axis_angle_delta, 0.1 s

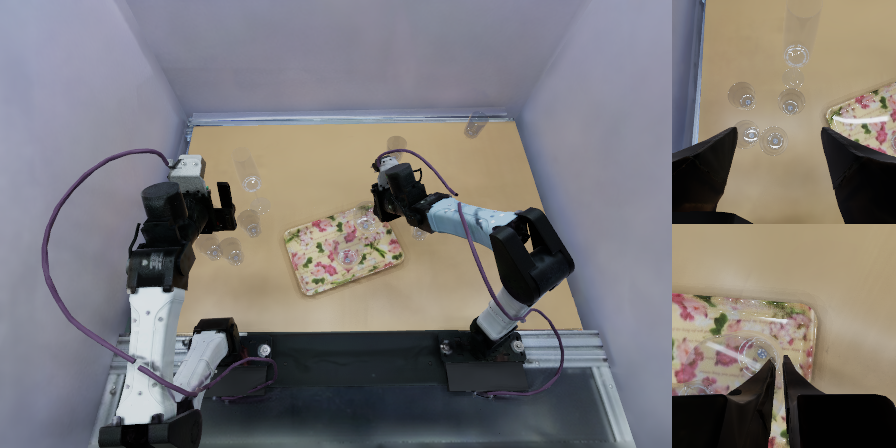R 358 -73 83, 60 39 -69, 44 -89 -12, 7. L 256 308 278, 88 -2 -48, -2 -100 0, 82. Camera -160 35 948, 48 1 -88, -1 -100 -1

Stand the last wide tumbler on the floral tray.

right position: 0.3 -0.3 -0.2; rotation: 0.32 -0.49 -0.81 1.1; gripper: 0.0
left position: 0.0 0.0 0.0; gripper: 8.2
